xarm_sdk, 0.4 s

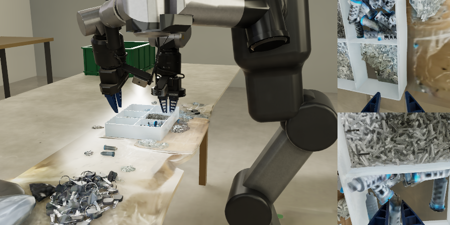R 321 -94 17, 0 0 -100, 100 -1 0, 12. L 412 142 105, 0 -32 -95, -3 95 -32, 26. Camera -56 1169 401, 27 -92 -27, -96 -28 0
right.set_servo_cartesian([320.7, -94.2, 16.5, -179.9, 0.2, 89.6])
right.set_gripper_position(97)
left.set_servo_cartesian([412.2, 142.4, 104.5, -161.1, -0.5, -178.3])
left.set_gripper_position(217)

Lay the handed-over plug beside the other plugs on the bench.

right.set_servo_cartesian([321.0, -93.1, 18.3, -179.9, 0.1, 89.9])
right.set_gripper_position(0)
left.set_servo_cartesian([415.4, 93.3, 111.8, -148.4, -0.6, -179.0])
left.set_gripper_position(223)
